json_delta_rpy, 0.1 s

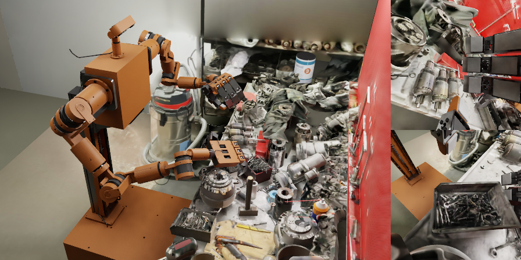R 473 -42 96, -70 8 -71, -71 4 70, 114, tips -129 -32 146, -225 -161 110, -204 -194 105, -176 -220 91. L 449 310 172, 43 1 -90, 90 -12 43, 22, tips -133 67 122, -119 91 118, -95 117 119, -72 141 108. Camera 915 -1471 1281, -28 78 -56, 94 34 0

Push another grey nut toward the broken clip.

{"right": {"position": {"x": -0.7, "y": 1.2, "z": 0.8}, "rotation": {"roll": 0.2, "pitch": -0.1, "yaw": -0.1}}}
